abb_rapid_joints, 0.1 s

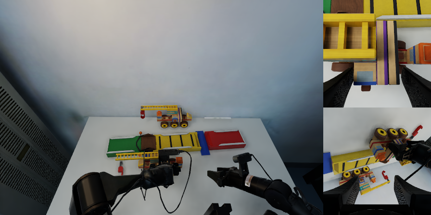R joints 36 40 -28 16 31 13, 166 -124 212, 53 60 -60, -40 80 45, 54. L joints -60 88 -47 39 44 -89, 234 82 96, 50 3 -87, 5 -100 0, 78. Camera -112 80 872, 70 2 -72, 1 -100 -1
T_ROB_R: MoveAbsJ [36.4,40.0,-28.2,16.2,30.8,13.0], vmax, fine, tool0;
T_ROB_R: g_MoveTo 54.0;
T_ROB_L: MoveAbsJ [-59.7,88.2,-47.2,38.7,43.6,-89.5], vmax, fine, tool0;
T_ROB_L: g_MoveTo 77.6;

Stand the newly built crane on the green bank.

T_ROB_R: g_MoveTo 53.5;
T_ROB_L: MoveAbsJ [-58.9,88.9,-47.0,39.3,42.8,-90.5], vmax, fine, tool0;
T_ROB_L: g_MoveTo 78.9;
